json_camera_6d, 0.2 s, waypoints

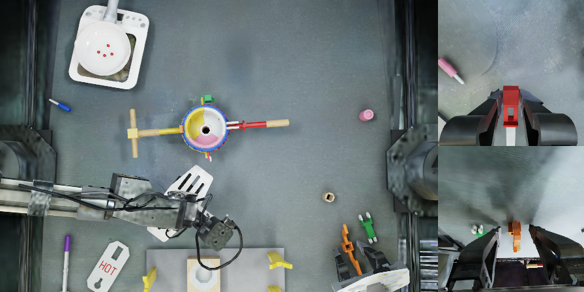R 287 227 822, -15 -42 89, -96 29 -3, 43. L -82 101 789, -5 3 100, 61 -79 5, 17. Camera 849, 0 -7 -100
{"right": {"position": [0.287, 0.227, 0.822], "rotation": [0.247, 0.859, 0.449, -0.957, 0.290, -0.028], "gripper": 0.043}, "left": {"position": [-0.082, 0.101, 0.789], "rotation": [-0.794, -0.607, -0.017, 0.606, -0.794, 0.052], "gripper": 0.017}}

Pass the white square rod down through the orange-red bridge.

{"right": {"position": [0.287, 0.227, 0.823], "rotation": [0.245, 0.860, 0.447, -0.957, 0.288, -0.030], "gripper": 0.007}, "left": {"position": [-0.083, 0.101, 0.789], "rotation": [-0.795, -0.606, -0.017, 0.605, -0.795, 0.052], "gripper": 0.002}}
